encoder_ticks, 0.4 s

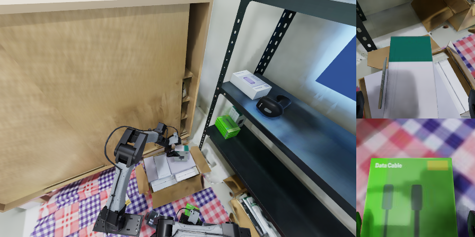R joints 92 191 60 30 39 111, 103 -119 44, 64 -13 -76, -25 -97 -5, 98. L joints -14 137 85 -18 48 61, 434 16 375, 5 -78 -62, -100 -9 3, 98. Camera -45 -4 1214, 67 4 -74, 10 -99 3
3091,4220,2736,2384,2492,3310,98,1892,3602,3016,1842,2597,2744,98

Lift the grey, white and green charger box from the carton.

3083,4209,2734,2390,2483,3298,98,1896,3635,3022,1860,2569,2758,98
